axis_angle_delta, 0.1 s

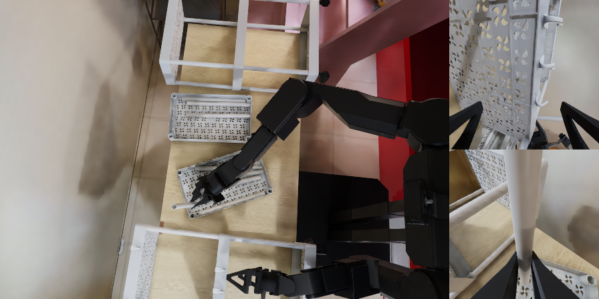R 605 21 164, 63 58 -52, 67 -75 -1, 15. L 441 232 191, 92 0 -38, 38 1 92, 99. Camera 494 122 1285, 3 -26 -97, -99 -11 0

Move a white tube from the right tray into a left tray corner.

right position: 1.2 1.1 0.1; rotation: 0.57 -0.82 -0.06 5.2; gripper: 0.0
left gripper: 10.0
